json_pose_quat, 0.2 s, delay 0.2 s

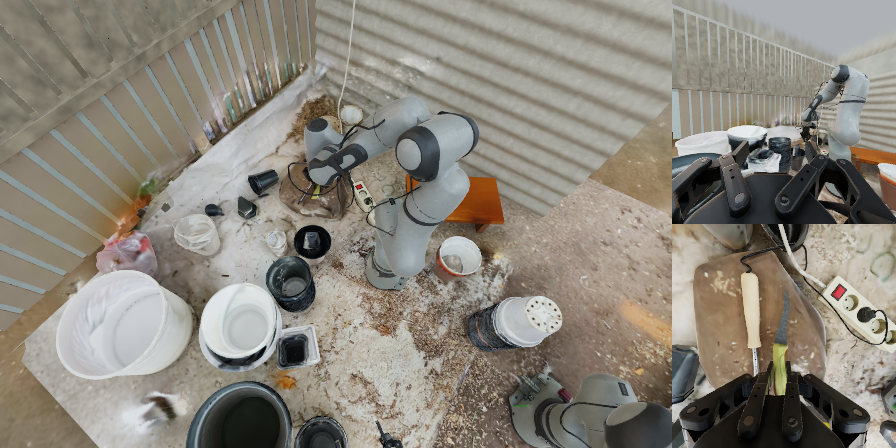R -24 -754 127, 1 -1 -100, -35 94 -1, 22. L 435 -70 426, -32 -94 10, -95 32 1, 88. Camera 416 -161 1224, -31 -34 -89, -74 67 0
{"right": {"position": [-0.024, -0.754, 0.127], "rotation": [0.005, -0.180, 0.984, -0.005], "gripper": 0.022}, "left": {"position": [0.435, -0.070, 0.426], "rotation": [0.604, 0.392, -0.544, 0.430], "gripper": 0.088}}

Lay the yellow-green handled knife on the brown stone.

{"right": {"position": [-0.025, -0.756, 0.103], "rotation": [0.009, -0.179, 0.984, -0.005], "gripper": 0.000}}
